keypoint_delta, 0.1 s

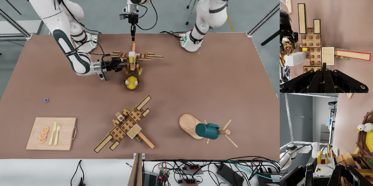R -117 723 500, 98 5 21, -2 99 -11, 51. L -66 724 732, -5 83 -56, 5 56 83, 0. Camera 939, -2 94 34, 100 2 0

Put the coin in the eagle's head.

R488490506500501498502492501 L500500500500503504500498496
